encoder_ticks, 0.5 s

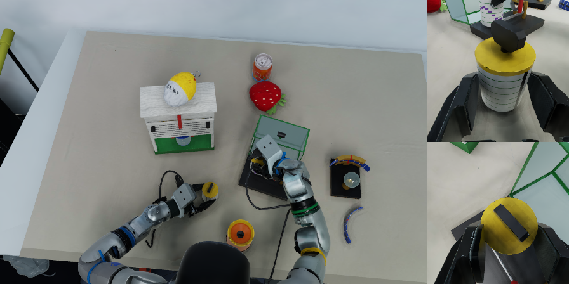R joints -62 -29 23 15 15 69 42, 393 -98 65, 46 43 -77, 69 -73 0, 46. L joints -21 60 -45 -2 -44 -12 -14, 297 44 36, 51 -82 -27, -85 -53 -1, 46. Camera -34 12 1058, 44 3 -90, 7 -100 1
1339,1718,2312,2221,2217,2839,2524,46,1810,2735,1538,2026,1544,1916,1885,46

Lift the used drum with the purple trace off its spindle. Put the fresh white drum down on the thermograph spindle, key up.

1225,1659,2305,2167,2248,2975,2580,40,1637,2759,1492,1916,1765,2088,1989,0
